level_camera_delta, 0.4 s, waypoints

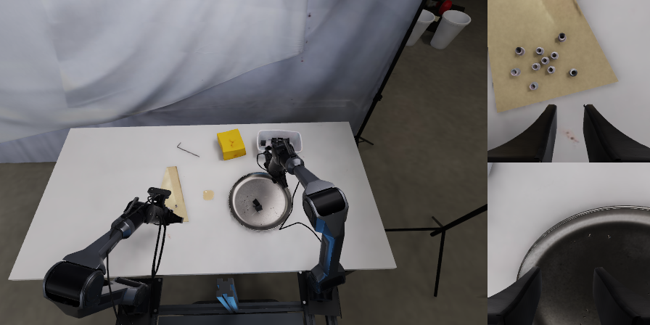R 115 943 533, -6 98 18, 43 19 -88, 42. L -289 940 354, 6 96 28, 98 0 -22, 21. Camera 1026, 0 85 53, 100 0 0

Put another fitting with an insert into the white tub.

R470509443488490496501 L495466489530498493501
